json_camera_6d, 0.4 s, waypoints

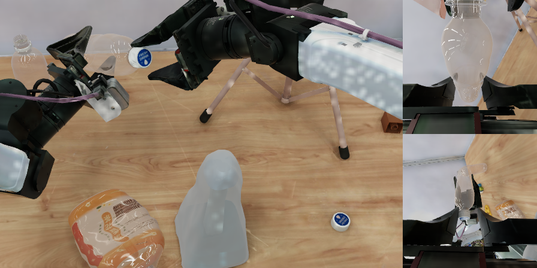R -74 -115 672, -73 -7 68, 39 77 51, 48. L -167 -141 749, 61 -73 30, 47 64 61, 58. Camera 707, 0 -65 -76
{"right": {"position": [-0.074, -0.115, 0.672], "rotation": [0.555, -0.637, 0.535, 0.394, 0.767, 0.506], "gripper": 0.048}, "left": {"position": [-0.167, -0.141, 0.749], "rotation": [0.637, 0.228, -0.736, 0.473, 0.639, 0.607], "gripper": 0.058}}

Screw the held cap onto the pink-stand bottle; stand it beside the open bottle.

{"right": {"position": [0.037, -0.048, 0.685], "rotation": [0.161, -0.860, 0.485, 0.730, 0.434, 0.527], "gripper": 0.048}, "left": {"position": [-0.244, -0.096, 0.748], "rotation": [0.539, -0.155, -0.828, 0.748, 0.539, 0.386], "gripper": 0.017}}
